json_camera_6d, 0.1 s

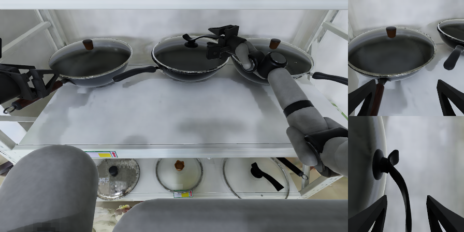R 138 -297 644, -63 -53 56, -4 -70 -71, 48. L -357 -121 469, 26 -55 79, 96 19 -18, 76. Base. Camera 21, 0 -70 -72
{"right": {"position": [0.138, -0.297, 0.644], "rotation": [-0.772, 0.475, -0.421, -0.043, -0.701, -0.712], "gripper": 0.048}, "left": {"position": [-0.357, -0.121, 0.469], "rotation": [0.051, -0.813, -0.580, 0.964, 0.192, -0.183], "gripper": 0.076}, "base": [0.000, 0.000, 0.000]}

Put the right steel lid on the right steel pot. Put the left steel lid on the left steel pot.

{"right": {"position": [0.135, -0.297, 0.637], "rotation": [-0.768, 0.483, -0.421, -0.038, -0.690, -0.723], "gripper": 0.055}, "left": {"position": [-0.357, -0.121, 0.470], "rotation": [0.053, -0.812, -0.581, 0.964, 0.192, -0.182], "gripper": 0.076}, "base": [0.000, 0.000, 0.000]}
